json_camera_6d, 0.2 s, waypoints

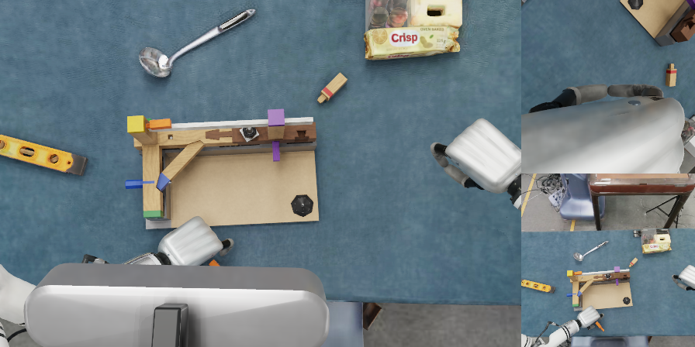R 312 -12 935, -28 16 95, -66 -75 -7, 0, tips 6 102 106, -9 108 141, -17 78 93, -35 75 87, -51 83 81. L -96 176 1092, 34 49 80, 73 -67 10, 41, tips 0 87 125, 19 123 151, 18 81 75, 34 84 74, 51 87 68. Camera 1136, 0 -15 -99
{"right": {"position": [0.312, -0.012, 0.935], "rotation": [-0.695, 0.645, -0.317, -0.661, -0.747, -0.071], "gripper": 0.000, "thumb": [0.006, 0.102, 0.106], "index": [-0.009, 0.108, 0.141], "middle": [-0.017, 0.078, 0.093], "ring": [-0.035, 0.075, 0.087], "little": [-0.051, 0.083, 0.081]}, "left": {"position": [-0.096, 0.176, 1.092], "rotation": [-0.589, -0.556, 0.587, 0.733, -0.673, 0.098], "gripper": 0.041, "thumb": [0.000, 0.087, 0.125], "index": [0.019, 0.123, 0.151], "middle": [0.018, 0.081, 0.075], "ring": [0.034, 0.084, 0.074], "little": [0.051, 0.087, 0.068]}}

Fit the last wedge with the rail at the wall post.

{"right": {"position": [0.312, -0.012, 0.935], "rotation": [-0.695, 0.647, -0.315, -0.662, -0.746, -0.071], "gripper": 0.000, "thumb": [0.006, 0.102, 0.106], "index": [-0.009, 0.108, 0.141], "middle": [-0.017, 0.078, 0.093], "ring": [-0.035, 0.075, 0.087], "little": [-0.051, 0.083, 0.081]}, "left": {"position": [-0.094, 0.181, 1.101], "rotation": [-0.586, -0.556, 0.590, 0.737, -0.669, 0.101], "gripper": 0.038, "thumb": [-0.001, 0.087, 0.125], "index": [0.019, 0.123, 0.151], "middle": [0.018, 0.080, 0.075], "ring": [0.034, 0.084, 0.073], "little": [0.051, 0.087, 0.068]}}
